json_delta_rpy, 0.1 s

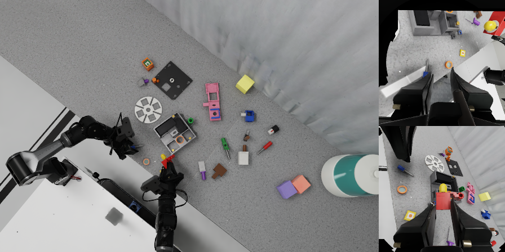R 286 -68 131, 64 56 -52, 75 -31 59, 26. L 258 95 92, 16 -55 -82, -48 -77 42, 33. Camera 274 -165 1503, 13 9 -99, 61 -79 1

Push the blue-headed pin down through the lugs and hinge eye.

{"right": {"position": {"x": -2.6, "y": -0.4, "z": -16.0}, "rotation": {"roll": 0.5, "pitch": 6.8, "yaw": 0.6}, "grip": 0.00}, "left": {"position": {"x": -6.4, "y": 5.3, "z": -8.3}, "rotation": {"roll": 4.6, "pitch": -2.3, "yaw": -1.8}, "grip": 0.32}}
